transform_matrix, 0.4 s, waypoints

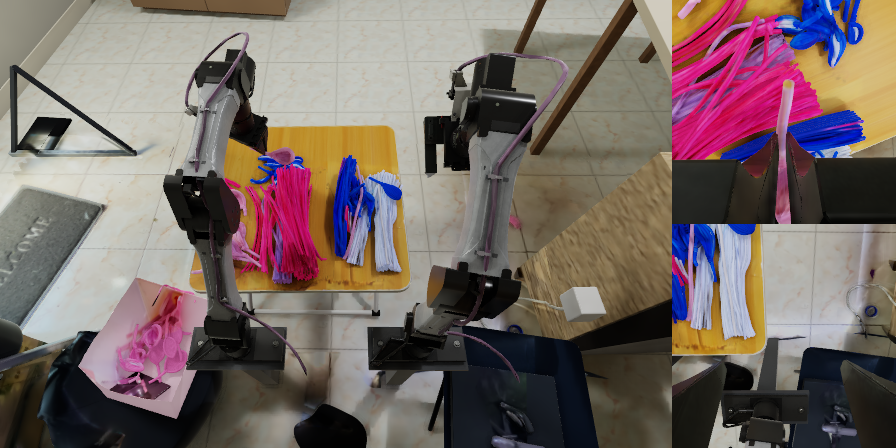R 273 -254 325, 49 0 -87, 1 -100 1, 87. L 423 165 219, 22 10 -97, 91 -38 17, 5. Camera -187 -39 914, 50 2 -87, 0 -100 -2
right matrix: 0.873 0.007 0.488 0.273 0.009 -1.000 -0.002 -0.254 0.488 0.006 -0.873 0.325; gripper: 0.087
left matrix: 0.350 0.909 0.225 0.423 0.920 -0.379 0.101 0.165 0.177 0.171 -0.969 0.219; gripper: 0.005

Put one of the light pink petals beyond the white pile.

right matrix: 0.872 0.006 0.489 0.273 0.008 -1.000 -0.002 -0.254 0.489 0.006 -0.872 0.325
left matrix: 0.723 0.540 0.430 0.495 0.621 -0.781 -0.065 0.081 0.301 0.314 -0.900 0.201; gripper: 0.001
